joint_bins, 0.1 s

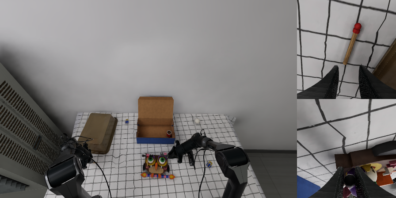R joints 13 110 -54 54 51 69, 280 -91 45, -10 63 -77, -98 5 18, 14. L joints 33 98 -51 -15 51 -63, 245 408 56, 4 -16 -99, 96 28 -1, 25. Camera -67 48 936, 69 1 -73, 1 -100 0

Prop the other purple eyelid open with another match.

128 128 128 128 128 128 21 126 128 130 130 125 127 61
